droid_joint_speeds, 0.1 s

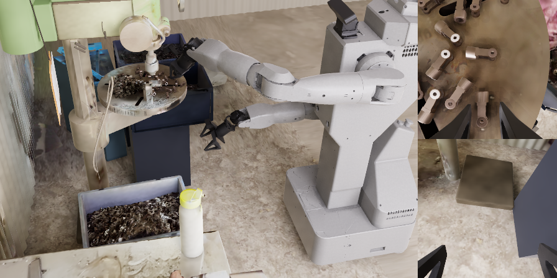R joints 5 -8 1 96 0 -38 -1, 600 -279 -391, 79 -7 -61, 2 -99 14, 90. L joints 97 3 -96 -62 117 51 -23, 739 -259 18, 42 -41 -81, -69 -72 0, 28. Torso joints -578. Base. Camera 1006 1764 1239, -16 -77 -61, -98 21 0

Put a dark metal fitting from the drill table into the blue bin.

[0.00, 0.00, 0.00, 0.00, 0.00, 0.00, 0.00, 0.01, -0.01, -0.01, 0.00, 0.00, -0.01, -0.02, 0.01, 0.72, 0.000, 0.000, 0.000, 0.00]
